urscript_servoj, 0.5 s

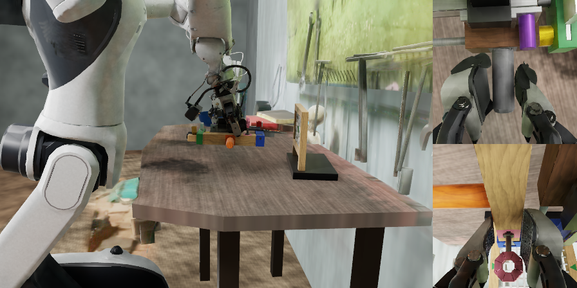R joints 37 -90 -53 -107 -63 -38 20, 384 -61 117, 29 -6 -96, 19 98 -1, 26. L joints -13 -56 46 -92 35 -31 13, 352 53 102, -15 -71 -69, -98 21 0, 21. Camera 214 -1083 336, 10 97 -24, 99 -11 0
servoj([0.6469, -1.5642, -0.9217, -1.8645, -1.0978, -0.6678, 0.3440]) # right
rq_move(200) # right
servoj([-0.2253, -0.9801, 0.8111, -1.6014, 0.6083, -0.5369, 0.2330]) # left
rq_move(211) # left

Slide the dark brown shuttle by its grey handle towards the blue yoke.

servoj([0.6595, -1.5799, -0.9511, -1.8209, -1.1282, -0.6563, 0.2804]) # right
rq_move(255) # right
servoj([-0.2156, -1.0111, 0.7967, -1.5329, 0.6002, -0.5671, 0.2511]) # left
rq_move(255) # left
